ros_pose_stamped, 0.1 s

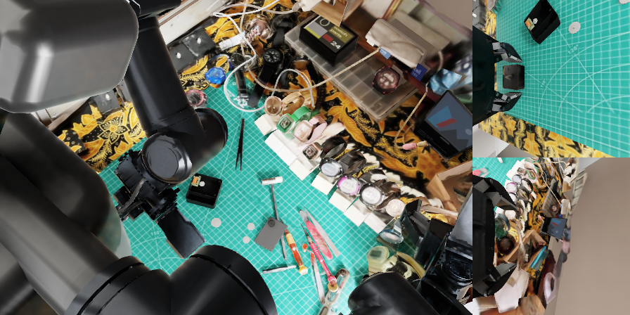R 462 -330 153, 79 22 -57, 26 -97 -2, 107. L 180 111 20, 3 34 -94, -99 11 0, 68. Camera -15 -304 1011, 34 31 -89, 67 -75 0
right_pose: {position: {x: 0.4618, y: -0.3302, z: 0.1531}, orientation: {x: -0.879, y: -0.112, z: -0.459, w: 0.067}}
right_gripper: {position: 0.1066}
left_pose: {position: {x: 0.1801, y: 0.1114, z: 0.0200}, orientation: {x: -0.658, y: 0.733, z: 0.116, w: 0.128}}
left_gripper: {position: 0.0676}

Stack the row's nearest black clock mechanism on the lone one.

left_pose: {position: {x: 0.1799, y: 0.1128, z: 0.0318}, orientation: {x: -0.655, y: 0.736, z: 0.116, w: 0.129}}
left_gripper: {position: 0.0677}
